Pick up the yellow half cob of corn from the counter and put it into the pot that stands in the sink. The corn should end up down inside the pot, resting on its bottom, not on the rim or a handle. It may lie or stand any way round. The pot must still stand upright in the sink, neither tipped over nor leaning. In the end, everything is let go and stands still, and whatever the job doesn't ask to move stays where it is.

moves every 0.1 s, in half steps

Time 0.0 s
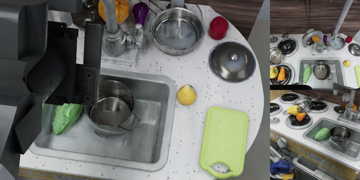C564 R474637323514566574599497484074

R515514504497506501477
R534528508497512503477
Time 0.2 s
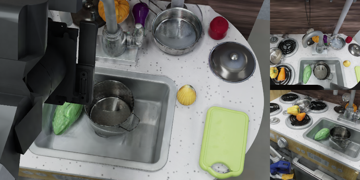C564 R475637324515566574599497483051

R558552516491520505491
R577578522488526508510
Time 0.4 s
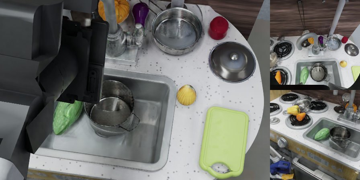C564 R478637325518565574598497479055

R592608529483532510500
R601624528480536511500
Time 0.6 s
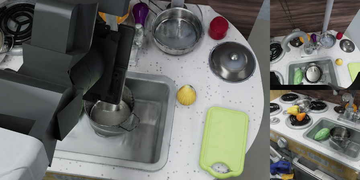C564 R486643327523568570596498471052

R608624531482538512500
R613622531482540512500
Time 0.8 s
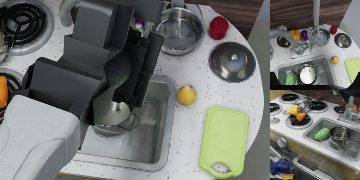C564 R496655330528574561592499460052

R611610530484542511500
R610596532487540510500
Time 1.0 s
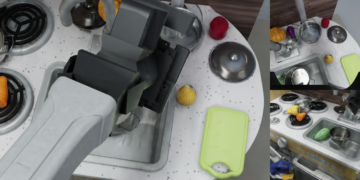C564 R505665332531579553587499450052

R597572533493536506500
R586560528495532502500
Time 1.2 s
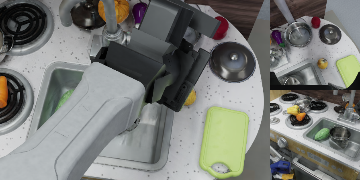C564 R513670335535580549582499443052

R557550520495524502500
R538546514495516502500
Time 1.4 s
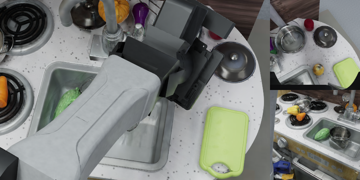C564 R517673337537580546579499438052

R519534506497510503500
R511526500497506501500
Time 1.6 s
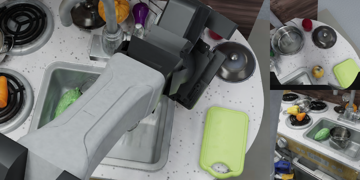C564 R518675338538581546578499437052

R508518497
R508518497
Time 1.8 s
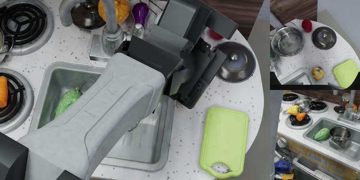C564 R519675338538580546578499437052

R505520493495504502500
R505520493495504502500
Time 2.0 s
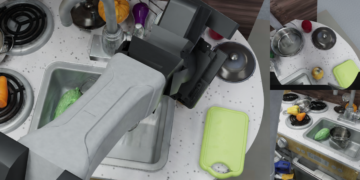C564 R519675338538580546577499437052

R503520493495504502500
R502514496
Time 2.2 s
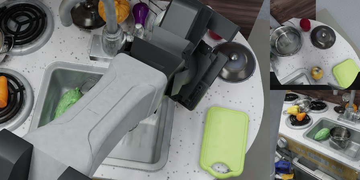C564 R519676338538581545577499436052

R499508497
hold
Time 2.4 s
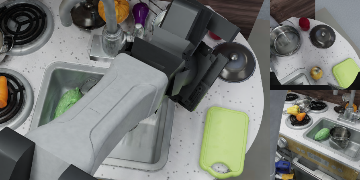C564 R519677337539581544576499436052

hold
hold
R508520506
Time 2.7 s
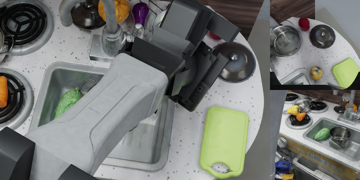C564 R519677337539581544576498435052

R518540514
R524554521
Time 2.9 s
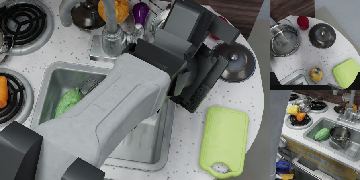C564 R520680338538582543576498435052

R525556524
R518536523
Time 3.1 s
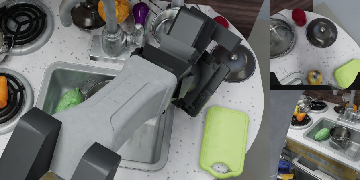C564 R522687338537584540575498434052

R516518524508496497500
R511502520508496497500
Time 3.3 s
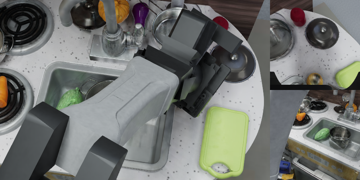C564 R522689339538583541575498434052

R508498517508496497500
R504496511505496498500
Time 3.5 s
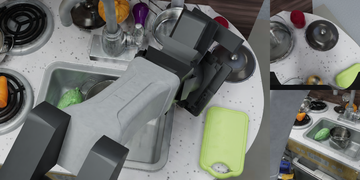C564 R523689340539582542575498434052

R501498509
R499498506
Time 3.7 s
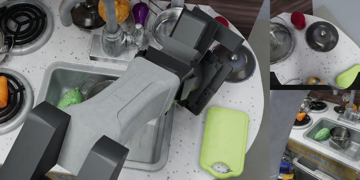C564 R524689341539582543575498434052

R500500504
hold
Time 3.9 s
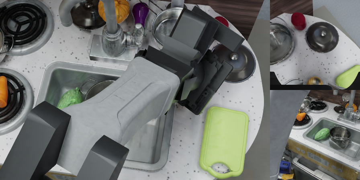C564 R524689341539581543575498434052

R499500502500498500495
R498502499500498500495
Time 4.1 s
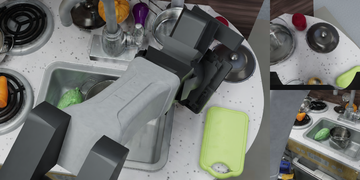C564 R524688341539581544576498435047

R498502499500498500490
R498502499499500502490
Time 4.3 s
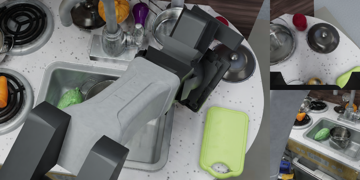C564 R524688341539581544576499435038

R499502497499500502490
R499502497497500501490
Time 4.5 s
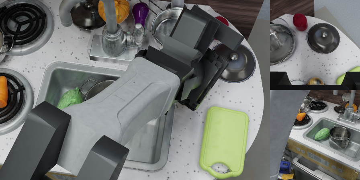C564 R524688341539581544576499435032

R499502497497500501495
R499502497497500501490
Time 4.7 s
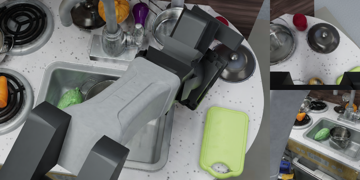C564 R524688341539581544576499435030

R499502497497500501490
R499502497497500501495
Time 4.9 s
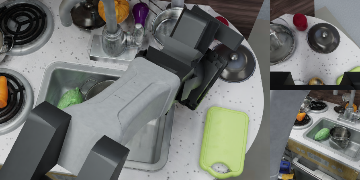C564 R524688341538581544576499436028

R499502497498500499490
R499502497500500500495
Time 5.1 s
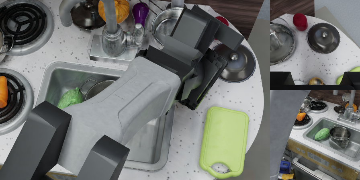C564 R524688341538581544576499436028

R499502497500500500495
R487486494499502502495
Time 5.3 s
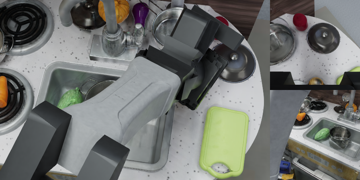C564 R524688341538581544577499436028

R475472492499502502505
R443460491497506503500
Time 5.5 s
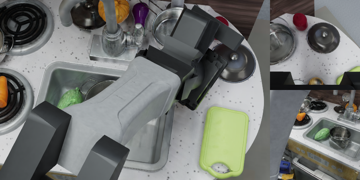C564 R523688341539582543576498435028

R418446489497512503500
R377442493498516504500
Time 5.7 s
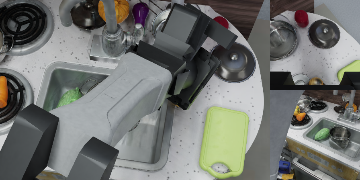C564 R520687340539583541575497434028

R349446496500518504500
R360466487498522504500
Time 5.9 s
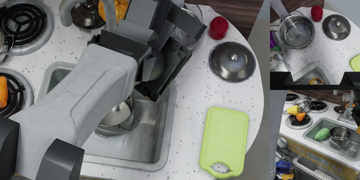C564 R504682342538583540575498434028

R382486482498526504500
R421502477499526502500
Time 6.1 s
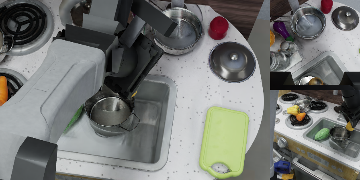C564 R496681342538584538574498432028

R449508478500524500500
R477496483503518497500
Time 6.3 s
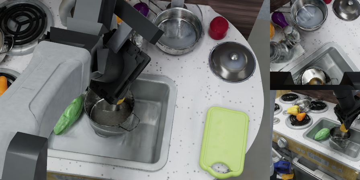C564 R490684340539586534570497429028

R492486492506514496500
R499482497508510497500
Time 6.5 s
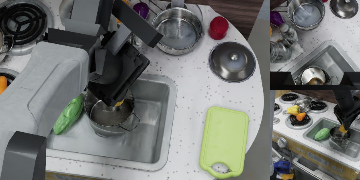C564 R490685340540586532568496427028

R499482497508506497500
R497482497508504497500
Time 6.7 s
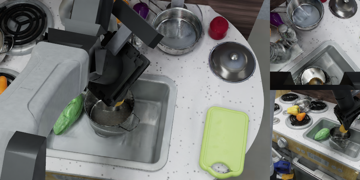C564 R490685339540586532567496426028

R497482497508504497500
R497480503508502497500
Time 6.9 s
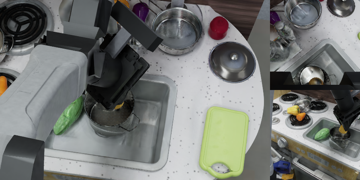C564 R490684338541585532566496425028

R499482508507502499500
R499490508
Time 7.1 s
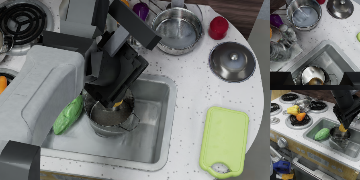C564 R490683339542585533566497425028

R501498507
R502498505
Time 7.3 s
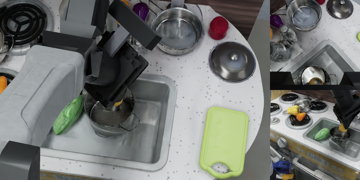C564 R490683339542584533566497425028

R502498505
R500500504
hold
R499520506
R497538507
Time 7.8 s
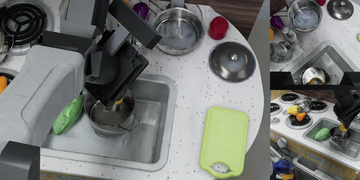C564 R490682340542584535566499425028

R497562507
R496586500
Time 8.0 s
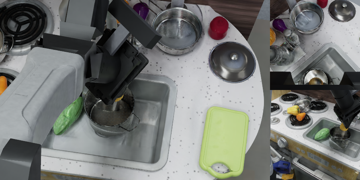C564 R490683341543583537566500425028

R494594493493498501500
R496586494493498501500
